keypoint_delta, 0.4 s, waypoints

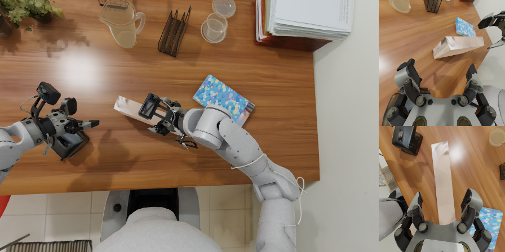R 2 712 97, -60 77 21, 43 8 90, 100. L -221 725 105, 72 52 46, 70 -48 -54, 111. Camera 921, 16 98 9, 99 -16 0

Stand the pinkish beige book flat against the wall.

R480497521526517483494504487 L500500500497502503503498498
